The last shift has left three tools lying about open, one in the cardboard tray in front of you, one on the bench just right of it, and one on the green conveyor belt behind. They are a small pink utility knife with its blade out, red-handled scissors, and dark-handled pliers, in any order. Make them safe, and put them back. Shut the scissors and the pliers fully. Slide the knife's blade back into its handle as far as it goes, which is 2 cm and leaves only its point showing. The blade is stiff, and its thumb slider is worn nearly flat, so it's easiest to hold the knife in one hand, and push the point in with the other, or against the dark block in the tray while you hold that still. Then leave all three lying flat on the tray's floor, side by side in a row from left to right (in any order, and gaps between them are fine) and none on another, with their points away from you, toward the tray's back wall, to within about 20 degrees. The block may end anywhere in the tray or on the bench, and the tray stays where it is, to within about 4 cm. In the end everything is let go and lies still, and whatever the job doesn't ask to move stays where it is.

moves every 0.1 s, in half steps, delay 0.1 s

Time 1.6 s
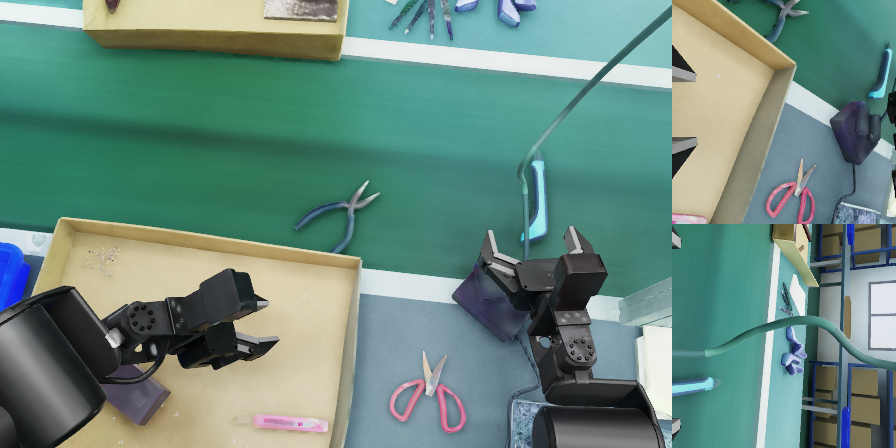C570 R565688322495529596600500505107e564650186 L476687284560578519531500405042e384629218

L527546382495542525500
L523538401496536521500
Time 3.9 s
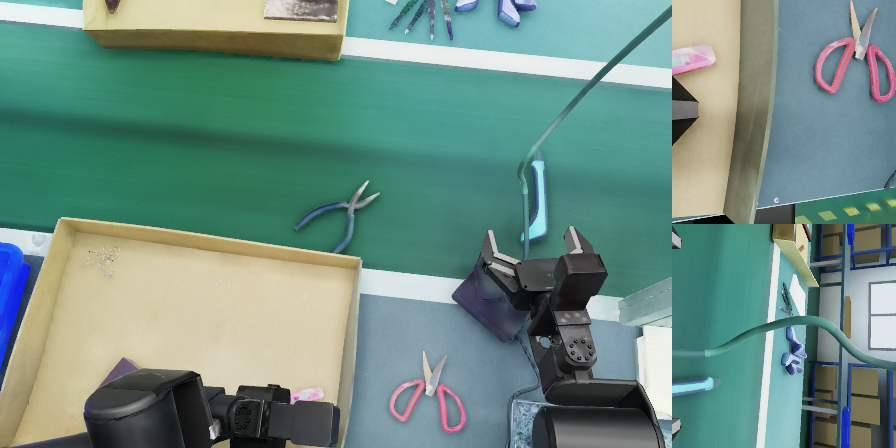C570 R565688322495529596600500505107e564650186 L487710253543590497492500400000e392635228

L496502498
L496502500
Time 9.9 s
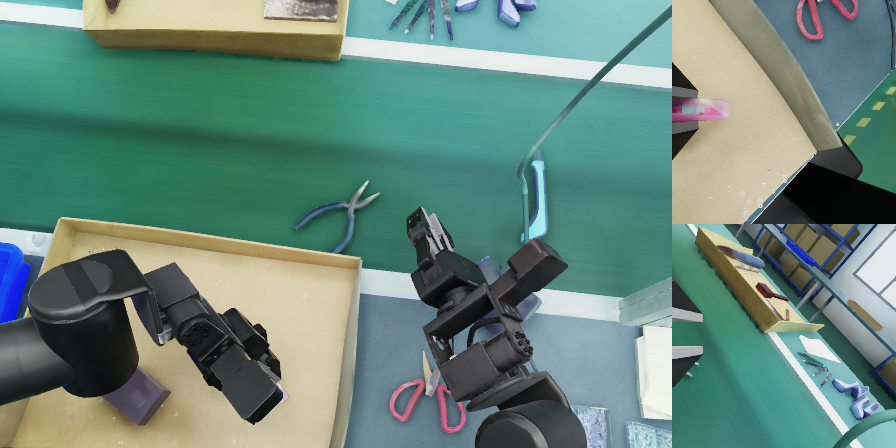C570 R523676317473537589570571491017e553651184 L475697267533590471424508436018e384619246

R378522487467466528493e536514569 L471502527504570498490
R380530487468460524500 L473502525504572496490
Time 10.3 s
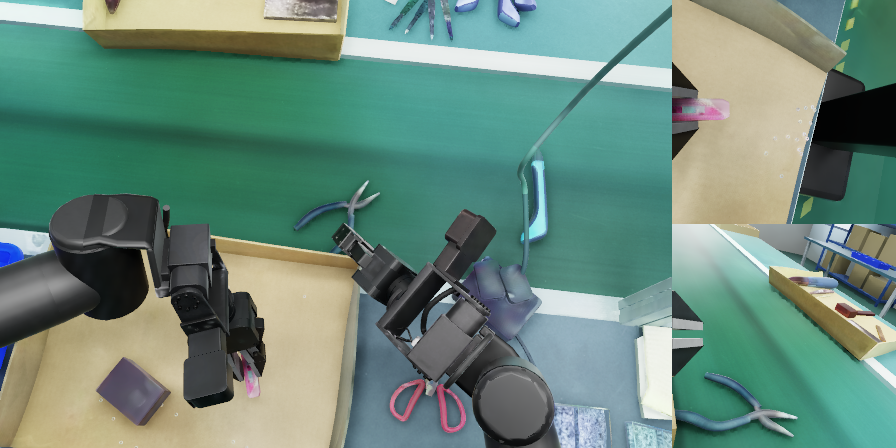C570 R497682313443549566555582488006e555653197 L469696270517590459402512484018e392620256

R396544485469456515494e520496612 L480500522502558498490
R402550483471456511495e525488620 L484500518500546498490
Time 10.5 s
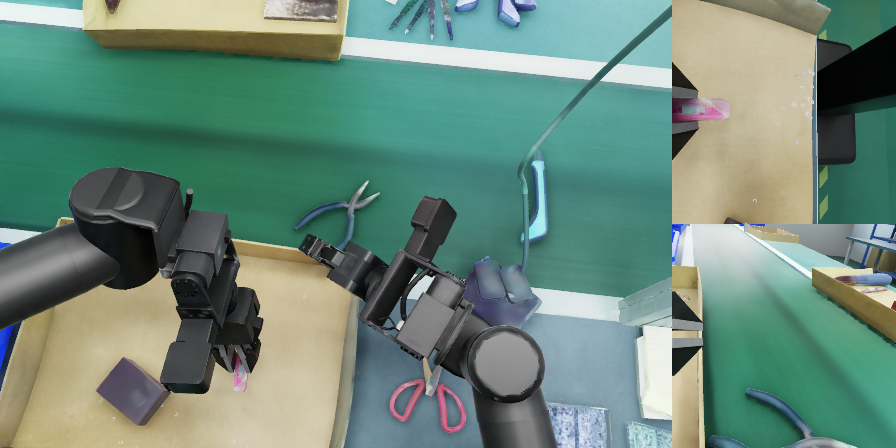C570 R485686311429551550551585486003e555653208 L466696272508590457401513509018e397621262

R430558481476464501500 L489500511500530498490
R442552480480472500500 L495500507500518500490
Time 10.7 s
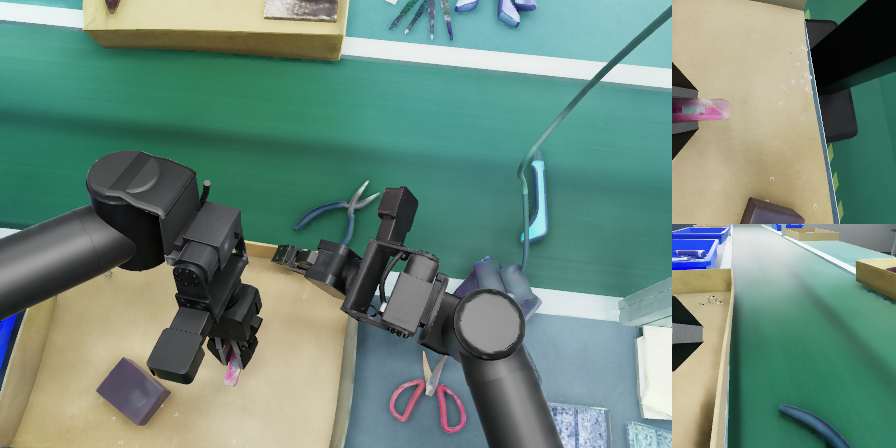C570 R476692308422553533551585484000e556652219 L465696274502590456404514523018e401622265

R460542484486480500500e507482564 L496502502500510500490
R475534489490488497500e516484551
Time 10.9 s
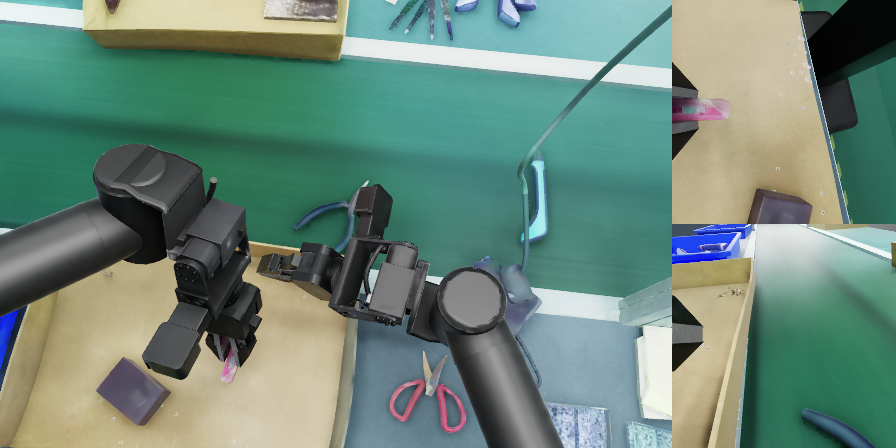C570 R470697306419554522551584483000e556651226 L464696274500590456405514529018e402621267

R490524483495494494500
R491508477 Le501490510
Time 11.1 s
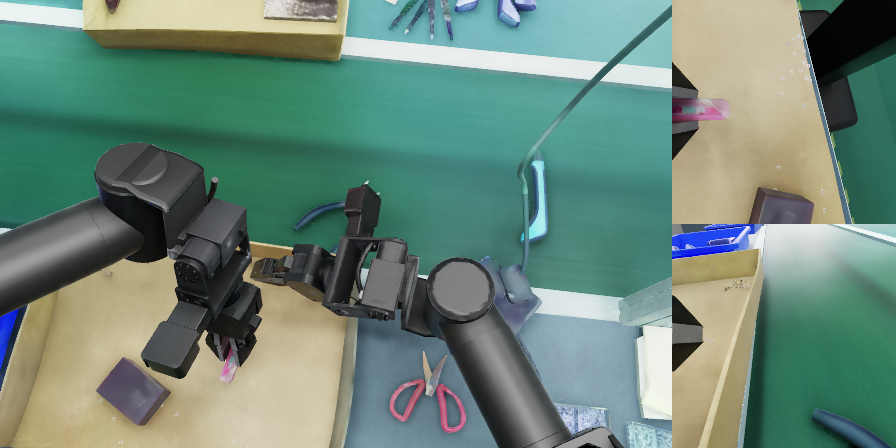C570 R468700305419556518553583483000e557649230 L464696275500590456405514529018e403621267

R493502475 Le501490510
R493502473e527500491
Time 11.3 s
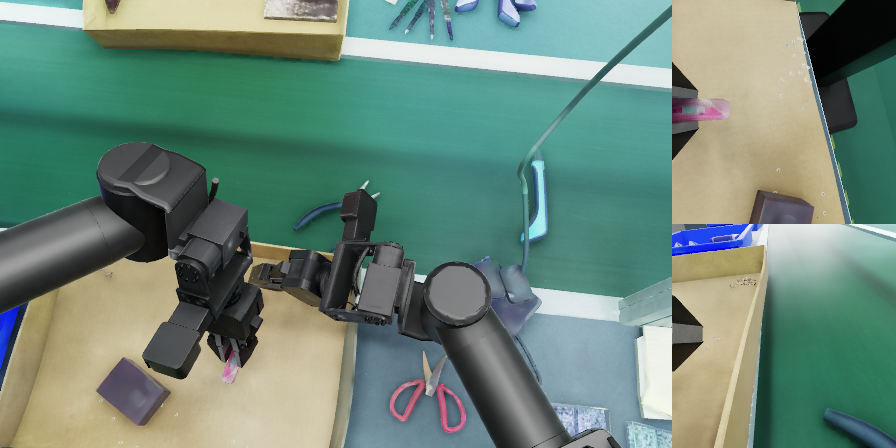C570 R468700303419556518554583483000e558650229 L464696274500590456406515529018e403621267

R493502475e534498496
R493504475
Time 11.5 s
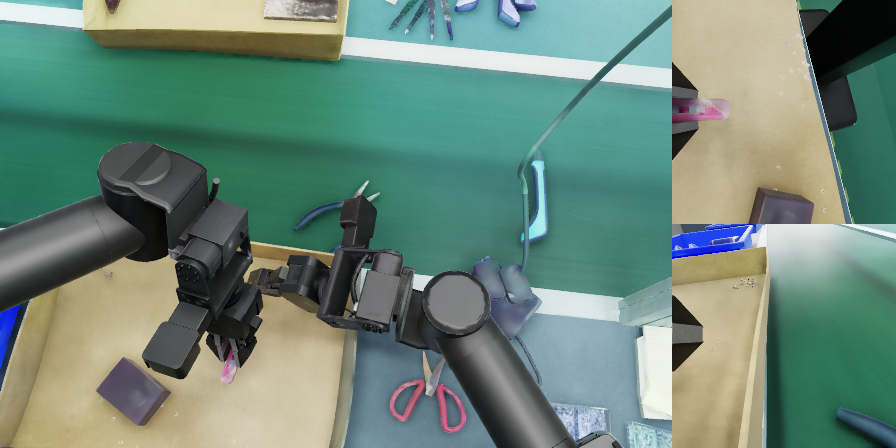C570 R467700301419556518553583482000e560650228 L464696274500590456406514530018e403621268

R492500481
R494502483
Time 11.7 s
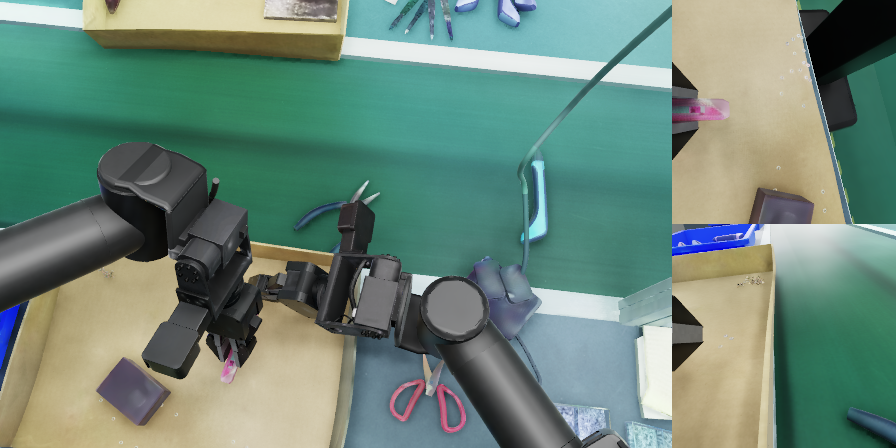C570 R467700299419556518554583483000e561650227 L464696274500590456406514530018e403620268

R496502486e521496504
R497502488e523494510
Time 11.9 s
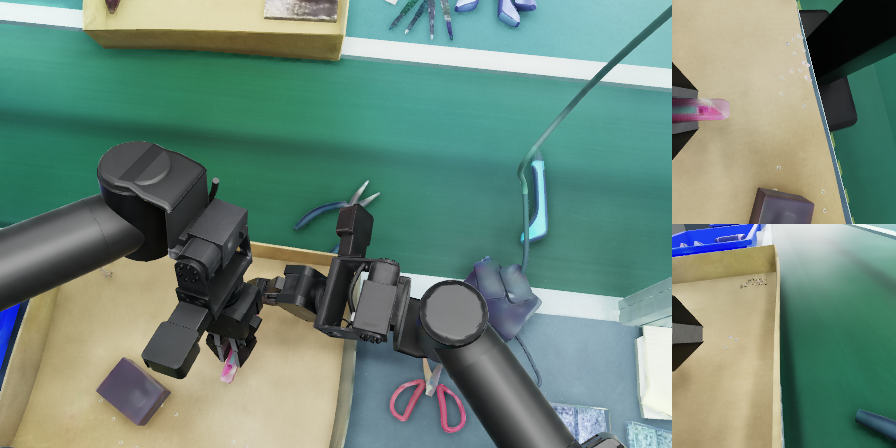C570 R466700298419556518553583482000e562650227 L464696274500590456406514530018e403620268

R499502492
R497500494
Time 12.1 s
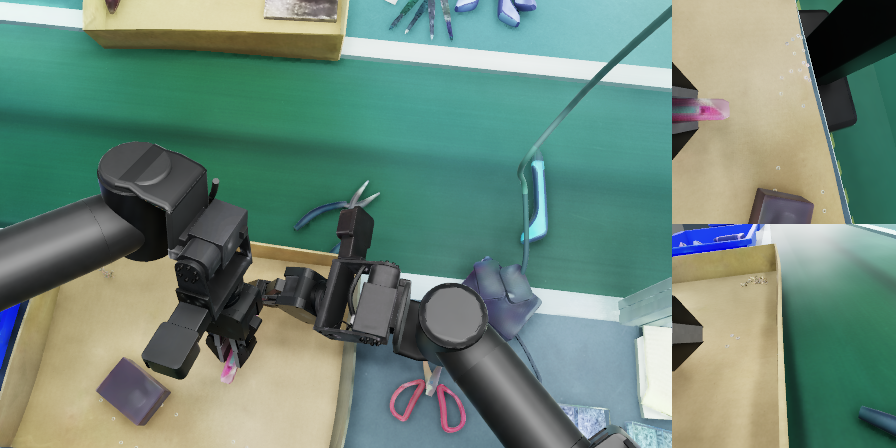C570 R466700298419556518553583482000e564649228 L464696274500590456406514530018e403620268

R501500508
R504500520
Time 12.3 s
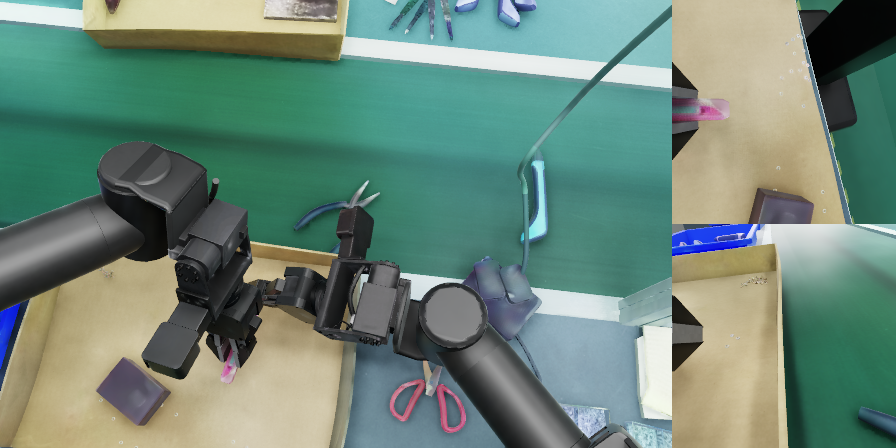C570 R466700298419556518554583482000e565649228 L464696274500590456406514529018e403620268

R504500516e511490525
R501498506e512492517
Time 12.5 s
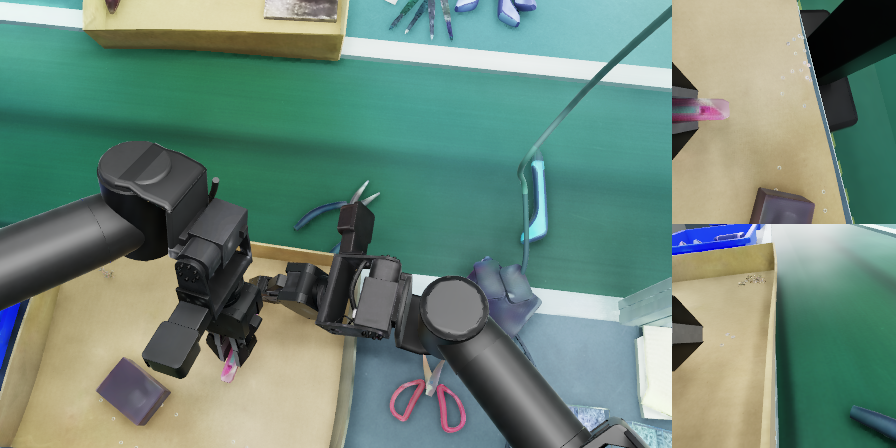C570 R467701299419556517554582482000e564649230 L464696275500590456405514529018e403620268

hold
hold
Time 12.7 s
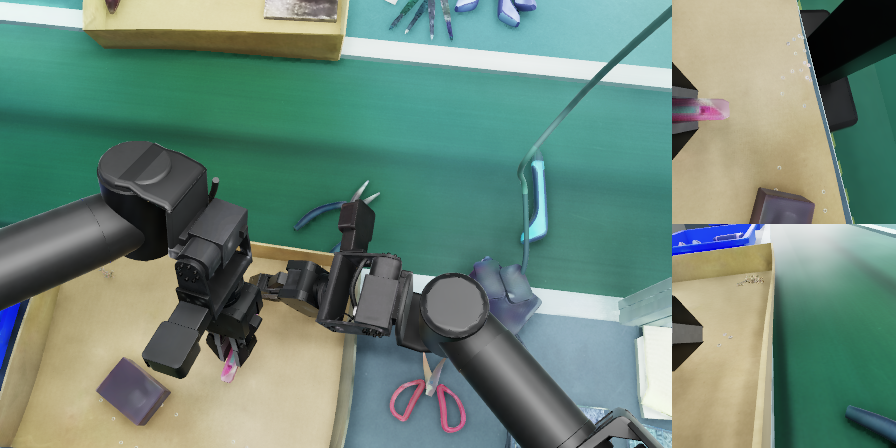C570 R467701300419556517554583482000e566648231 L464696275500590456405514529018e403620268

hold
hold
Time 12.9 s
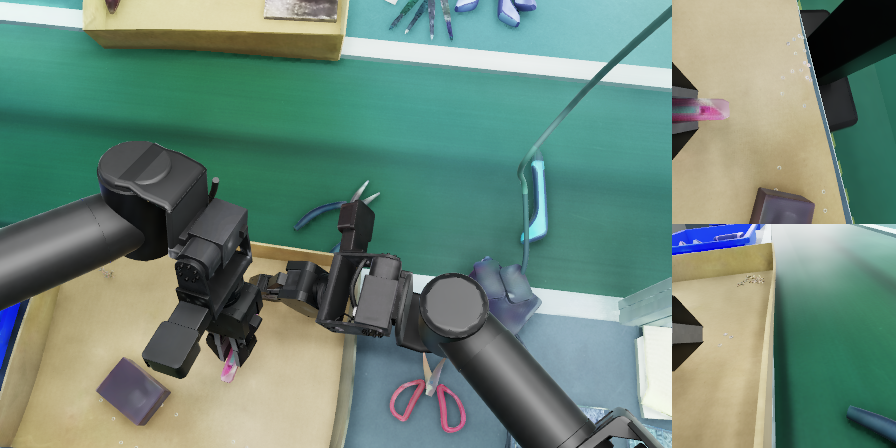C570 R467700300419556517554583483000e566648232 L464696275500590456405514529018e403620268

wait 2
R510494501498496500514
R520488502496494498506
R548478499487484491506
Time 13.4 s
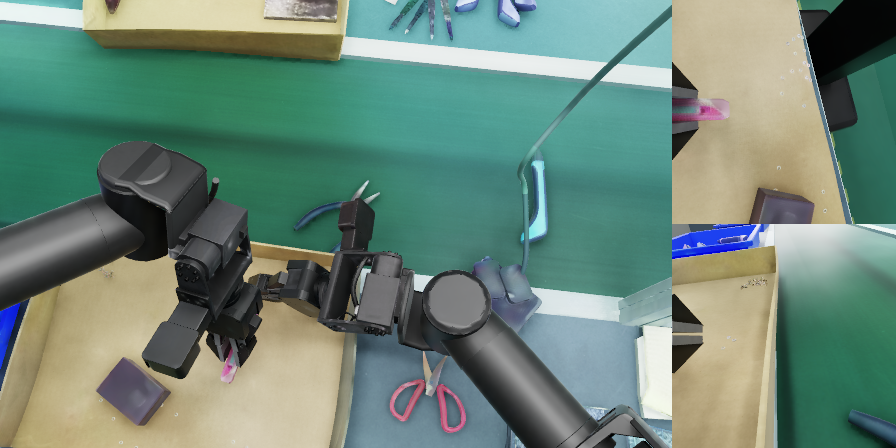C570 R468699299419556515554583483005e567647233 L464696274500590456406514529018e403620268

R569468488477474488500
R591468484470468481512
